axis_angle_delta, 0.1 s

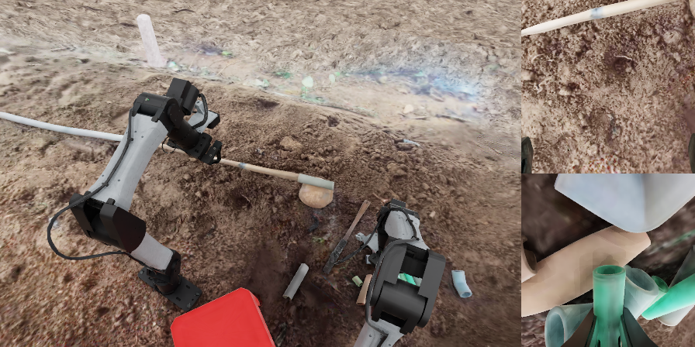R 360 -276 412, -3 -34 -94, 89 -45 13, 15. L 278 313 671, 45 1 -89, 2 -100 0, 98. Camera -143 -142 1254, 56 35 -75, 53 -85 0

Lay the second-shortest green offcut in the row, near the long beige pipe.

right position: 1.9 0.9 5.3; rotation: 0.16 -0.92 -0.35 4.2; gripper: 0.9
left position: 0.0 0.0 0.0; rotation: -0.51 -0.84 -0.18 0.1; gripper: 9.8
